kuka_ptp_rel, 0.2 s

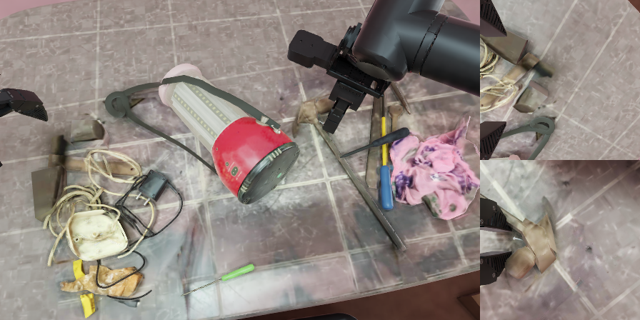R joints -86 -31 96 -77 -63 74 25, 524 -182 19, 2 3 -100, 83 -56 0, 27. L joints -64 81 -61 -96 162 38 62, 488 385 152, 28 -18 -94, 52 -80 31, 103. Camera 155 59 761, 38 -5 -92, -12 -99 0

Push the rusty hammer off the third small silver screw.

R: PTP_REL {A1 -0.86, A2 1.52, A3 1.64, A4 1.82, A5 -1.56, A6 -1.08, A7 -0.32}
R: GRIP(27.0)
L: GRIP(104.1)
